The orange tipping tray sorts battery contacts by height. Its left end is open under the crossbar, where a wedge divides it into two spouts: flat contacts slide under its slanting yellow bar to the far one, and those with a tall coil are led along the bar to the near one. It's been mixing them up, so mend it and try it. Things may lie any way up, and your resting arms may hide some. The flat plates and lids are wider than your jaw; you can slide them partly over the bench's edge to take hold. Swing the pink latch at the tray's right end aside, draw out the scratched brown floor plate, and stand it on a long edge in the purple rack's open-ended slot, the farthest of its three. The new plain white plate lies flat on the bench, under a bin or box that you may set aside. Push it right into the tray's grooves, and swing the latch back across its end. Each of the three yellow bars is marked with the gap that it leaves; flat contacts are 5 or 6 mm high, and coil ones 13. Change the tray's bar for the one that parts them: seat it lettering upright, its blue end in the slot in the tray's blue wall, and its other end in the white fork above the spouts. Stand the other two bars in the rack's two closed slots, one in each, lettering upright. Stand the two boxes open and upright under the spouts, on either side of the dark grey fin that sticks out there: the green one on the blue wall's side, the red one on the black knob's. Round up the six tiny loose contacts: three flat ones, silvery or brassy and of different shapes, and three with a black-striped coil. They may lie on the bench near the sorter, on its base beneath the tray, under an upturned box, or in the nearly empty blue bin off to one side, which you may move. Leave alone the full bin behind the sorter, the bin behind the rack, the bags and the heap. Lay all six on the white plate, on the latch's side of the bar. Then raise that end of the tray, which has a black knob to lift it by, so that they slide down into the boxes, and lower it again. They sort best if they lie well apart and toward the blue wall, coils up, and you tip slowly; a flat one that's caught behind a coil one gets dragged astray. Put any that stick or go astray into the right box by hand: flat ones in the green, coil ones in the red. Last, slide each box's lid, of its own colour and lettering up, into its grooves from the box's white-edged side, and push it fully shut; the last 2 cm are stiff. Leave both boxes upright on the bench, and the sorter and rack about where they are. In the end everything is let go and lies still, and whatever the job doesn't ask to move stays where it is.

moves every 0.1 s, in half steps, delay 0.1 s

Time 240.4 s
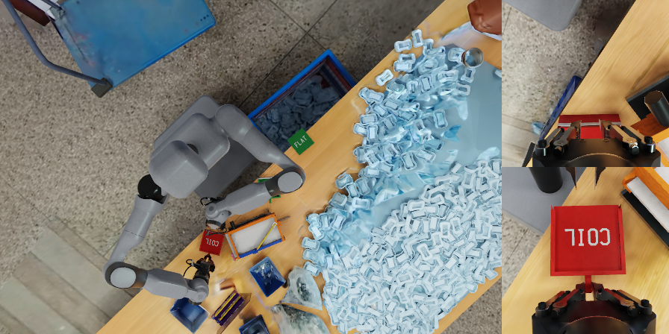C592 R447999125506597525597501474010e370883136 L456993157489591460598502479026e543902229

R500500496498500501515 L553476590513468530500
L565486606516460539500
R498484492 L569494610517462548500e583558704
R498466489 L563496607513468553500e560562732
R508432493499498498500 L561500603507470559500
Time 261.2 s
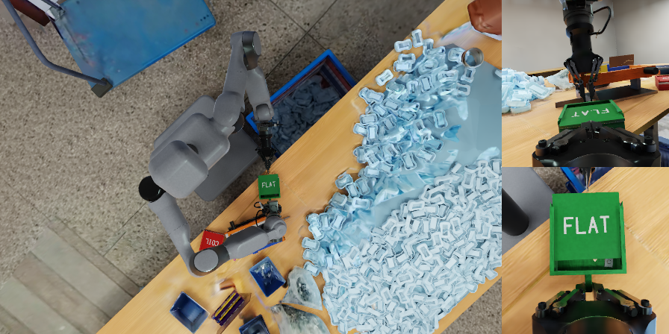C592 R522999192498597525600500507009e449886143 L519995222508511401400507493000e491932367

L499506503
hold
hold
L500502496
L498502489
L501502486e474528495
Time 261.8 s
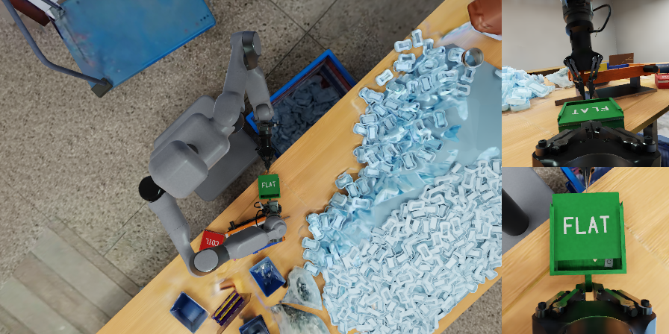C592 R522999192498597525600500507009e449886143 L519995222507512401400507493000e491933367

L502500483e464534494
L506496483
L503496482
L500496484
L501496486e473526493
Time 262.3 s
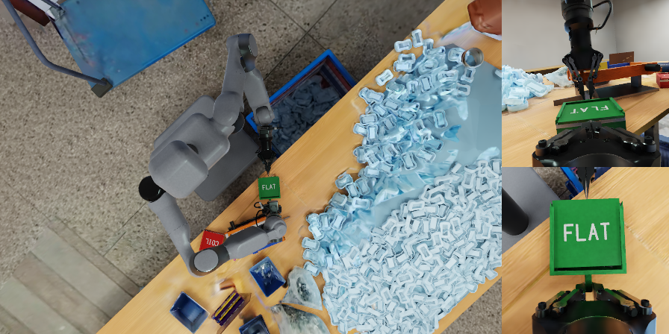C592 R522999192498597525600500507009e449886143 L519996218507512401400507493000e487938365

L501496490e467526491
L503494494
R498498504 L501494495
R498500504 L500494496
R499500505 L500496496
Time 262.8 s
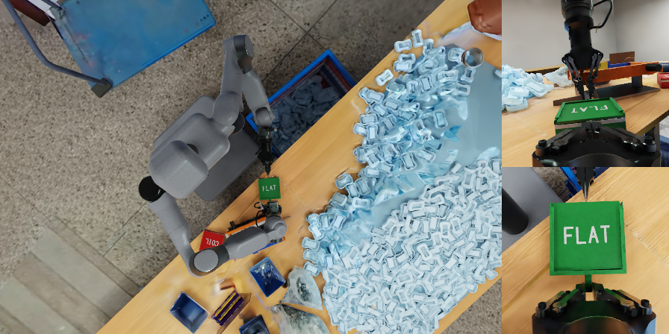C592 R523999191498597525600500506009e449886143 L520996217508512401400506493000e483941365

R499500505 L501496497
R499500505 L501496497
R499500505 L501496497
R499500505 L501496497
R499500505 L501496497
R499500505 L501496497
R499500505 L501496497
R499500505 L501496497
R497500506 L501496497
R497500506 L501496497
R499500505 L501494506
R497500506 L502492515
R498500504 L514494515
L524498509e497502499
R501500495 L529500506e497510495
R501500495 L533500504
